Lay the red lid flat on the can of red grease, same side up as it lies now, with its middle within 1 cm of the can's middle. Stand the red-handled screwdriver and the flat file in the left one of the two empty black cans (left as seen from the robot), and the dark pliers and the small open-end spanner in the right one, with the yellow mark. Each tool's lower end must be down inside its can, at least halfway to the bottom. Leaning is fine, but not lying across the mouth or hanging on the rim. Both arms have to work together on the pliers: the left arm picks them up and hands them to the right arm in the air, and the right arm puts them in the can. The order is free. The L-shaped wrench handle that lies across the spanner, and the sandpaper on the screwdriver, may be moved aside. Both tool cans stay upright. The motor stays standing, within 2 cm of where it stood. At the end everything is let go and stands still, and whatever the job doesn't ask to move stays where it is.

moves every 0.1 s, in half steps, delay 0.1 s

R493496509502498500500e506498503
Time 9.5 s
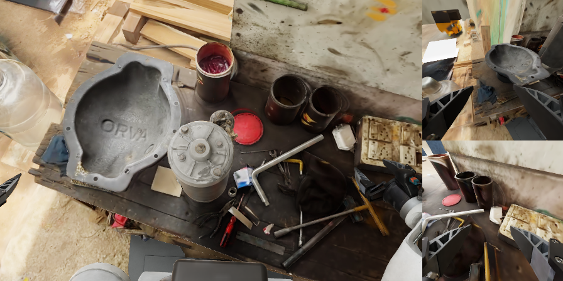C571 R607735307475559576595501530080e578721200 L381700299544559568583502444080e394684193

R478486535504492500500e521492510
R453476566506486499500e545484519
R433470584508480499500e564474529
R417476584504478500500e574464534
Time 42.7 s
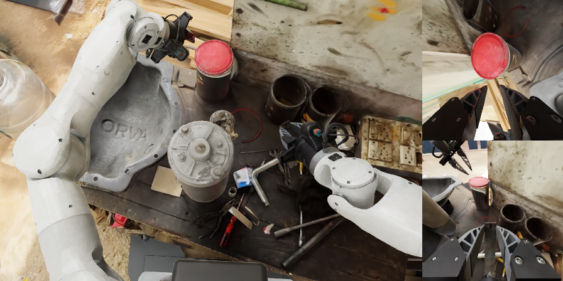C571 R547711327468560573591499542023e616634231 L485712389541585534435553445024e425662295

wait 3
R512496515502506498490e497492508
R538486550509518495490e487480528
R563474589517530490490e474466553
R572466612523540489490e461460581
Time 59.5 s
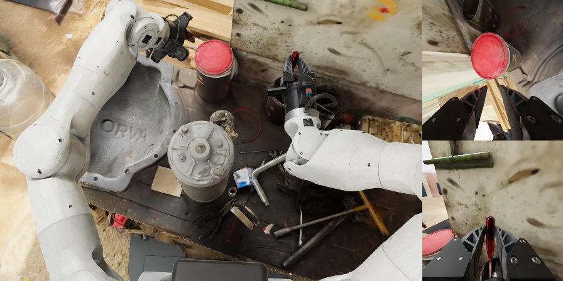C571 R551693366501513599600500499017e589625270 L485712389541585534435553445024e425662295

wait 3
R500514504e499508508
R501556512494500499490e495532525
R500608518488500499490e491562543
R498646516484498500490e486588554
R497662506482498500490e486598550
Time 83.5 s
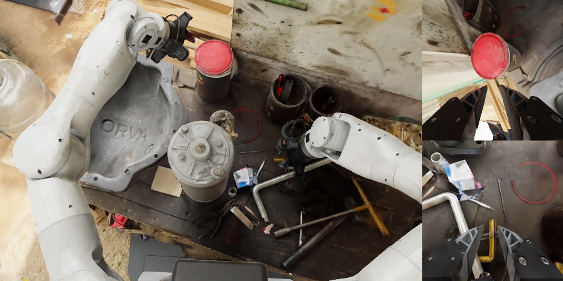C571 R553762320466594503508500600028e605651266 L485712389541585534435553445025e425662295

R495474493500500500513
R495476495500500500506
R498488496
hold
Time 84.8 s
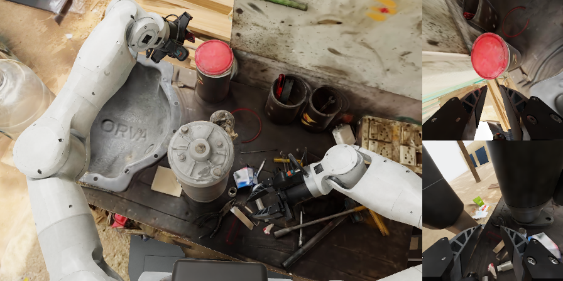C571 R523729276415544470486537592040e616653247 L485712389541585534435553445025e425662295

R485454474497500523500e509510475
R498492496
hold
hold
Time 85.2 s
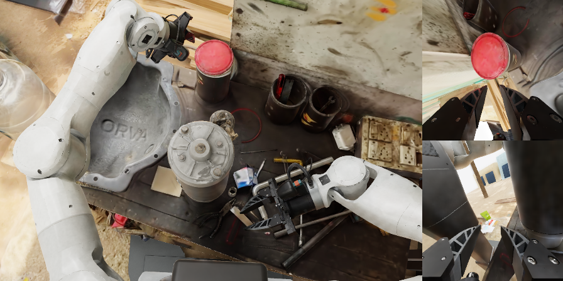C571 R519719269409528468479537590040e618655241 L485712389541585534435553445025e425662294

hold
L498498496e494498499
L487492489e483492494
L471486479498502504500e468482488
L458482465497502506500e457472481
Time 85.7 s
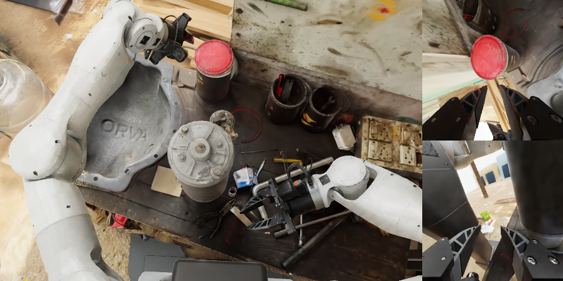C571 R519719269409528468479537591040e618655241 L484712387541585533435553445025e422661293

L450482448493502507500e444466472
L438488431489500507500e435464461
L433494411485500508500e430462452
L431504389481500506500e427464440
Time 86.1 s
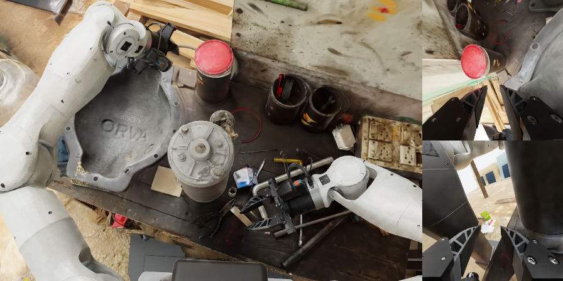C571 R519719269409528468479537591040e618655241 L473709374538589527433546442025e410655287

L434514369474498503500e425468430
L440522348468498500500e426476422
L454526332465498496500e431484413
L471526318463498490500e437494409
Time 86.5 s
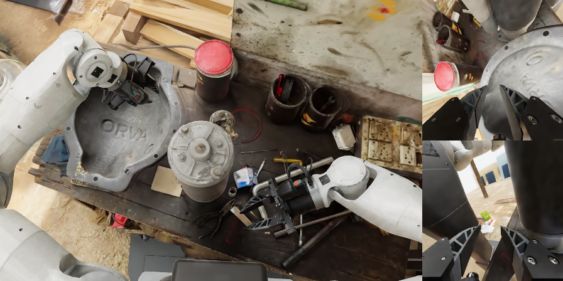C571 R519719269409528468479537591040e618655241 L461712345537592508433532433025e395649272

L492520310460500485500e445506406
L512510309459500481500e453516409
L528500313459502479500e464524414
L540488324463506476500e471530423
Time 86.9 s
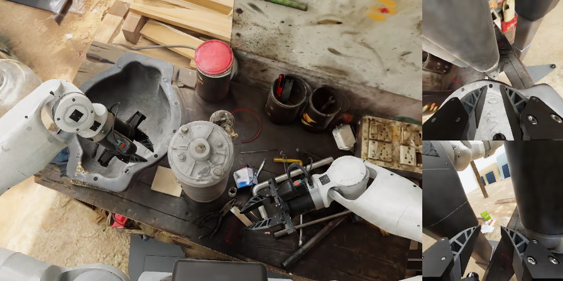C571 R519719269409527468479537591040e618655241 L461716305548585480437519425025e384651253

L546478344467508476500e480532432
L546472364471508477500e485532441
L540472391478506480500e490528453
L529476420484506484500e494522464
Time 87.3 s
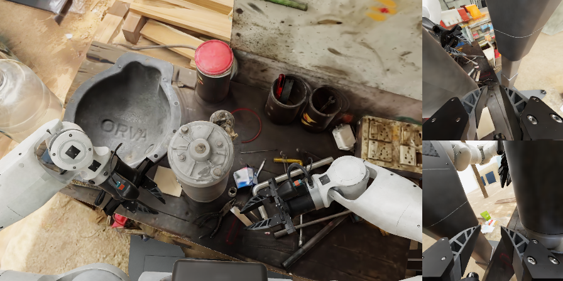C571 R519719269409527468479537591040e618655241 L470711274560569460436512424025e380657240

L517484454491504491500e498512480
L506494481e499506492
L502498496
hold
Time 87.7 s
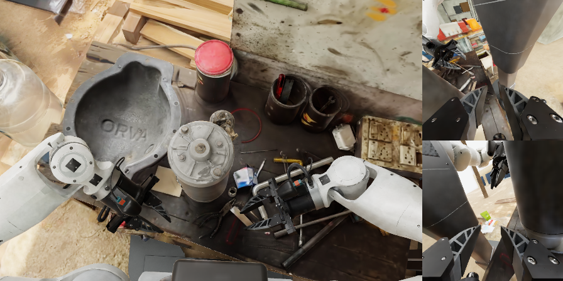C571 R519719269409527468479537591040e618655241 L473708266563563454434511425025e380660236

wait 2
L500504502500496500500e500502496
L503518508498488498500e498510484
L504538516496474498500e498518470
L502556520494462499500e499528454
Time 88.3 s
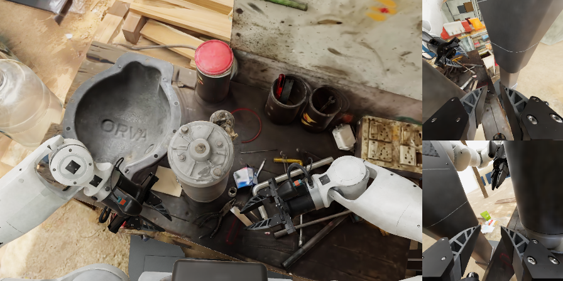C571 R519719269409527468479537591040e618655241 L473711267566563459440511421025e380661234

L502570520492456499500e501538443
L504584520490450499500e506544435
L508592517490444497500e514550428
L511596509490444497500e521554421
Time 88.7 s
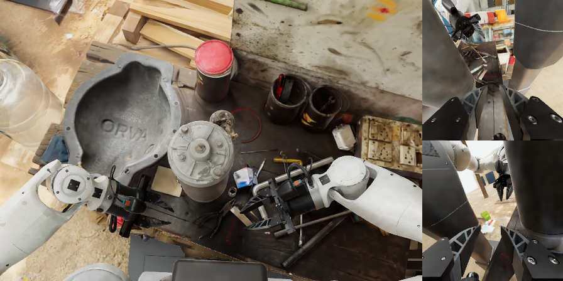C571 R519719269409527468479537591040e618655241 L474727273577561481471507405025e381669221

L516598502490444499500e529556420
L526592497492446499500e537556421
L535582490492450497500e545556424
L545570485494456497500e550552430
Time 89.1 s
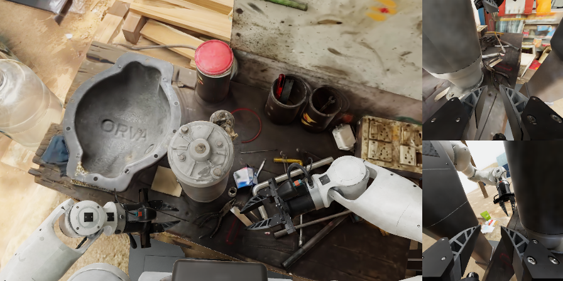C571 R519719269409527468479537591040e618655241 L477747275578561511512502401025e387680205

L551556486496460496500e553548435
L553540488498464496500e554542443
L551526490498470496500e551534454
L545514491500478496500e542528465
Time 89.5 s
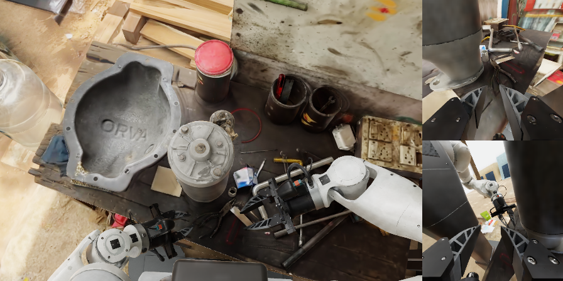C571 R519719269409527468479537591040e618655241 L486759273572561532540501408025e397689192

L536506496500484498500e533520474
L522502497500490498500e520512486
L510498501e507504495
hold
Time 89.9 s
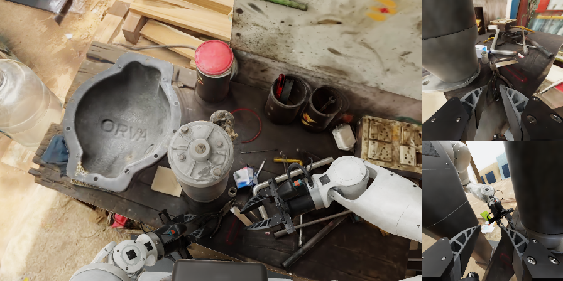C571 R519719269409527468479537591040e618655241 L492760273569560539549500413025e403693188

hold
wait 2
L508508503500502500500
L519516506500504500500
L521518508500506500500
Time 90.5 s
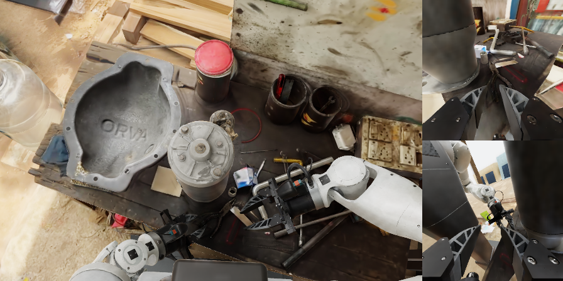C571 R519719269409527468479537591040e618655241 L493761273570560539549500413025e404695188

L521518508
L513512507
L506512501
L502518500
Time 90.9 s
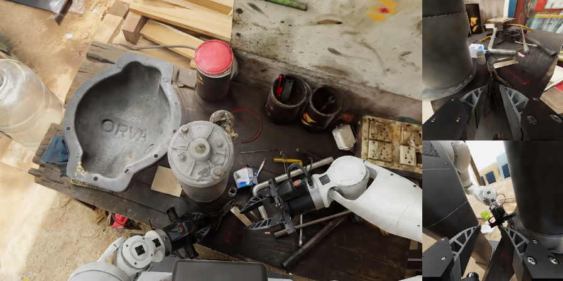C571 R519719269409527468479537591040e618655241 L497764274571560537547500412025e406699191

L500518500
L500514502
L500510502
L500508500
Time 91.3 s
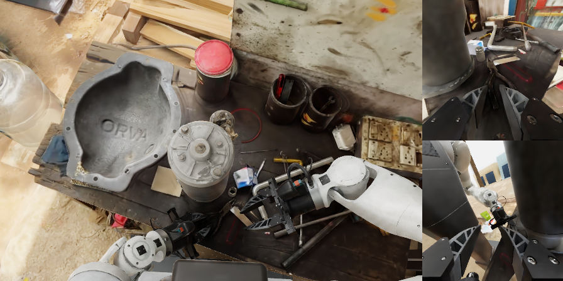C571 R519719269409527468479537591040e618655241 L497767274571560537547500412025e406700191

L500504500500502500475
L500502500500502500475
L498500500500500500488
L498500500500500500491
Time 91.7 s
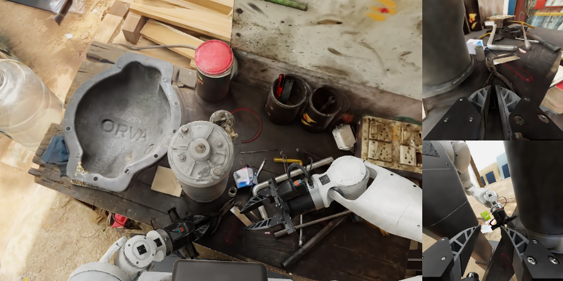C571 R519719269409527468479537591040e618655241 L497768274571560537546500411009e407701191

L498500500500500500491
L498500500500500502491
L502490496
L503478492
L507470489
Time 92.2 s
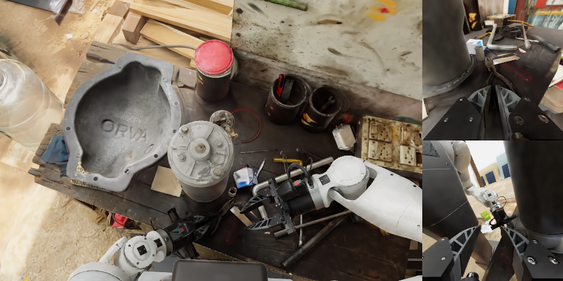C571 R519719269409527468479537591040e618655241 L497767274570561537546500411009e406700191

L505470489
L505472489
L503478492
L502488498
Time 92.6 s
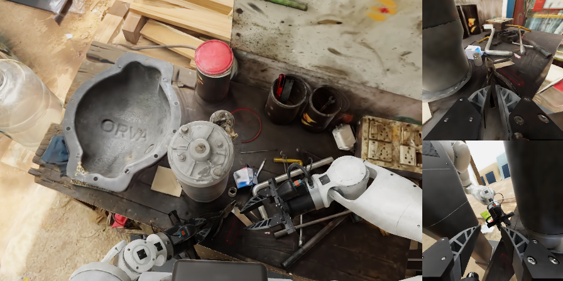C571 R519719269409527468479537591040e618655241 L498762271571561537546500411009e405698190

L500496500
hold
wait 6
L504500498498502496491e500502502
L516498486492508485491e500504504
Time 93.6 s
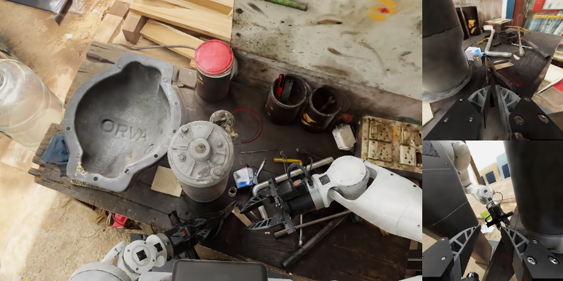C571 R519719269409527468479537591040e618655241 L498761271571560537546500411009e405697189

L529492476489514473491e503510506
L533482472488518463491e505514507
L529468472488520453491e507516509
L518456478492520449491e507518511
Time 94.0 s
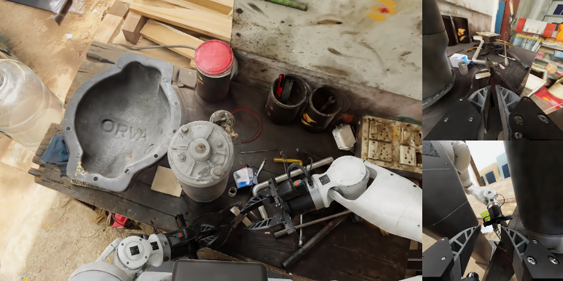C571 R519719269409527468479537591040e618655241 L505757264587544522533482407009e405699191

L500446486498518448491e508520513
L485438494504516449491e508520513
L472440499511512452491e508520513
L462448504515508458491e508518513
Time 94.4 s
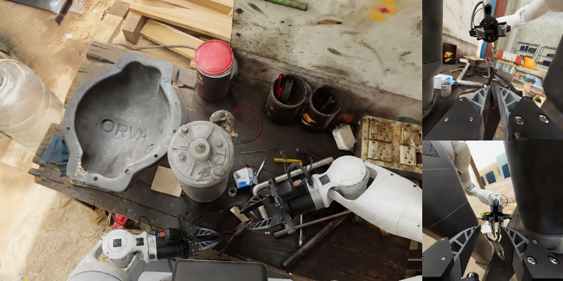C571 R519719269409527468479537591040e618655241 L505743260599506508509474404009e407702193

L461462507514506468491e508516513
L466474506514504478491e505512509
L478486505511500487491e505508505
L493496505504498496491e502504502
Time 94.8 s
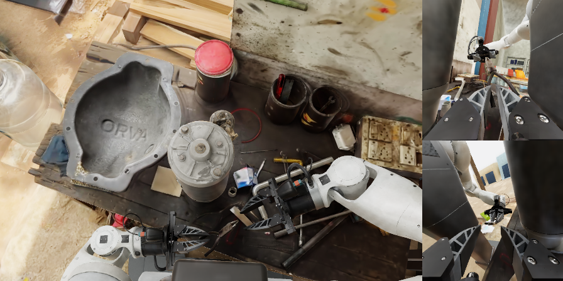C571 R519719269409527468479537591040e618655241 L497735260599484503500483401009e408705195

hold
hold
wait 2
R492504497
R481506494
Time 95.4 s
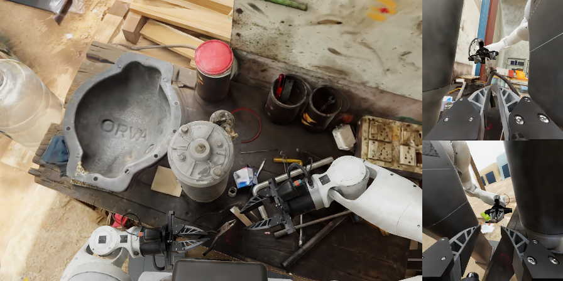C571 R518719269409528468479537591040e618655241 L497735261598483503501484401009e408705195

R479508490
R479506492
R481506494
R483504494
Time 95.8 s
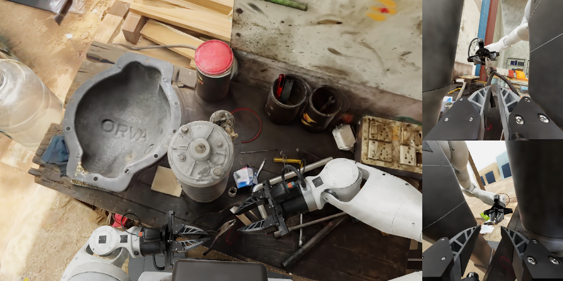C571 R515720269409528468480537591040e617655244 L497735261598483504501484401009e408705195

R485504494
R485504494
R487504495
R489504495
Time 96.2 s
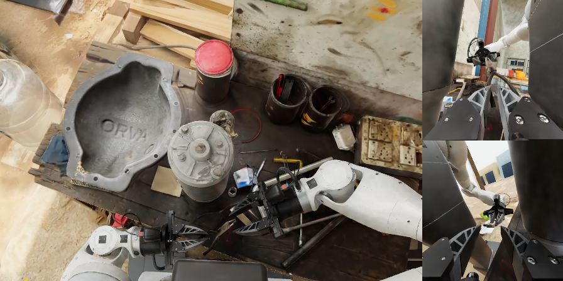C571 R512722268409528468480537591040e617655247 L497735261598483504501484401009e408705195

R492502497
R494500497
R492502497
R489502495
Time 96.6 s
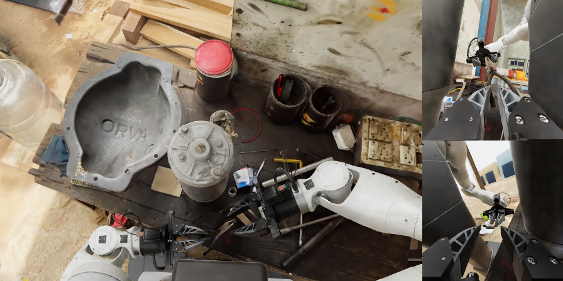C571 R511722267409528468479537591040e616655248 L497735261598483504501484401009e408705195

R491502493
R491502495
R492504497
R491504495500500500492
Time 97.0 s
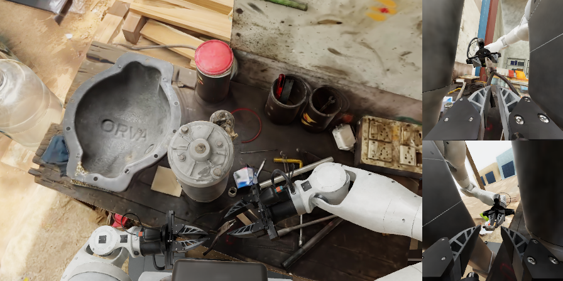C571 R509723267409528468480537591040e616655249 L497735261598483504501484401009e408705195

R491504495498500500492
R491504495
R491504495
R496502496
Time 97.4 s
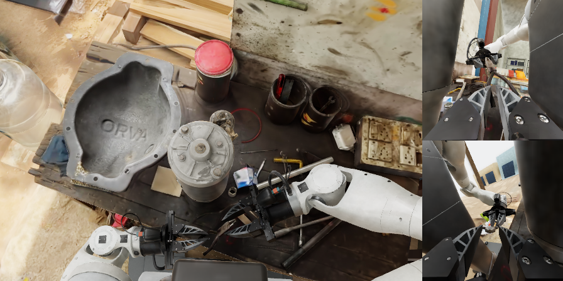C571 R507724266409527468480538590033e615655251 L497735261598483504501484401009e408705195

hold
hold
R498500498502500500468
R498500498502500500468
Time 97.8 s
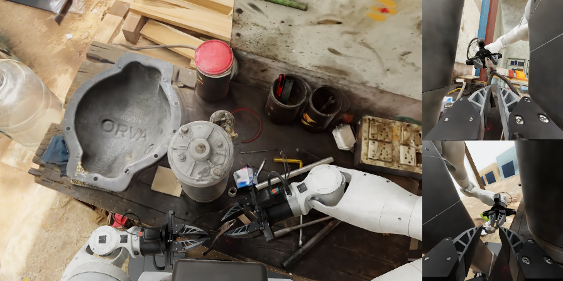C571 R507724266409527468480538590025e615655251 L497735261598483504501484401009e408705195

R500498500500500500483
R500500502500500500492
R500500502500500500492
R500500502500500500492
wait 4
L500500500500500500520
L500500500500500500520
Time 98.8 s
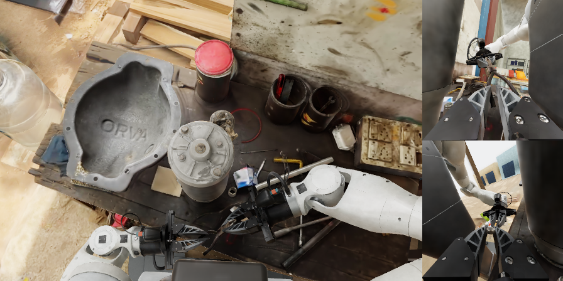C571 R507724265409527468479538590010e615655251 L497735261598482504501484401011e408705195

L500500500500502500514
hold
hold
hold
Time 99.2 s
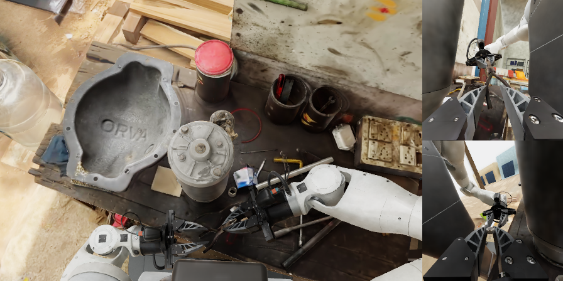C571 R507724266409528468480538590009e615655251 L497735261598482503500484401027e408705196

hold
R504498500 L494500499
R508496503 L490498499
R511496505 L488498499
R511500505 L488498501e479486511
R511500505 L488498501e475484513
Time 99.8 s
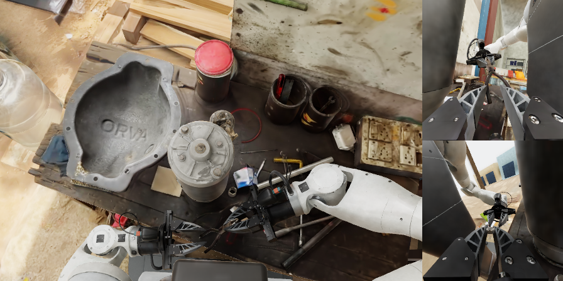C571 R508723266409527468479537590009e615655250 L495734261598482503500484401027e407704196

R510500503 L492498497
R510500503 L492498499
R510500503 L492498501
R511500505 L490498501
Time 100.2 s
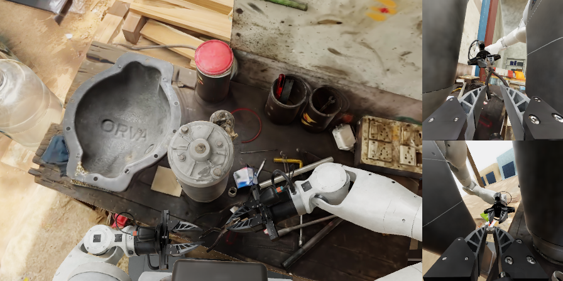C571 R509723266409527468479537590009e616655249 L493734261598482503500484401027e403702198

R511500505 L490498501e481486510
R510500503 L490498501e479484512
R508500503 L492500497
R508502503 L492498499
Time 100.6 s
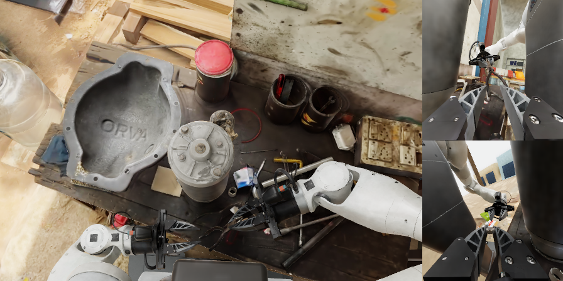C571 R511722267409527468479537590009e616655248 L492733261598482503500484401027e401700199

R510502503 L492498499
R510500503 L492498501
R506500503 L496498500e489492507
R504502502 Le489492507
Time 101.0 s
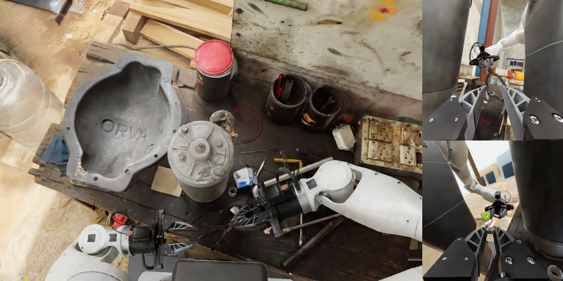C571 R512722268409527468479537590009e617655247 L490733261598482503500484401027e400699199

hold
hold
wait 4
R517506522503502494492e502496496
R564514583509512477492e504486483
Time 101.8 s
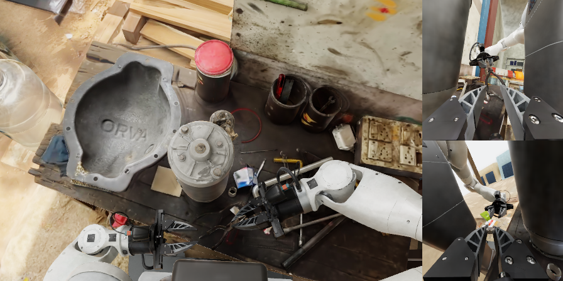C571 R513722268410528468480538590009e617654246 L490733261598482503500484401027e399699200

R621506655518524462492e508476469
R666474696521538459492e511474458
R680434692520546465492e511478452
R661416652515544474492e509486459
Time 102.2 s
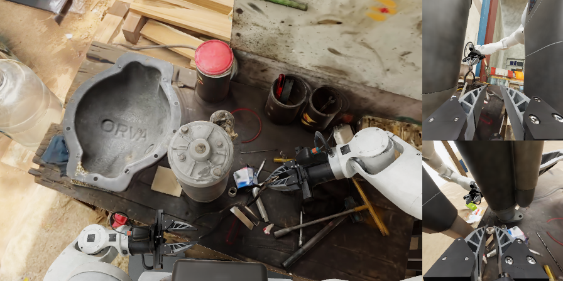C571 R540722297416553488507533594009e618651241 L490733261598482503500484401027e399699200

R606430594511530487492e505494473
R541464540508512497492e503498488
R507490509
hold
